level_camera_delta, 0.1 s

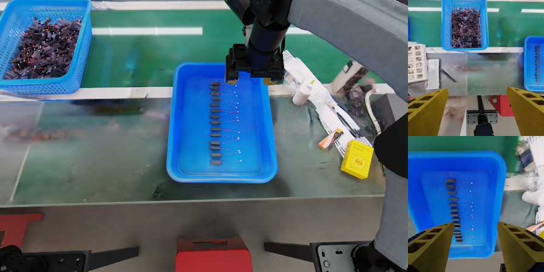R 114 423 344, 0 99 15, 100 0 -2, 68. L -399 230 200, 0 87 50, 100 -2 4, 93. Camera 547, 1 91 41, 100 -1 0

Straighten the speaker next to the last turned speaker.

R542459483505507505510 L500500500500500500501
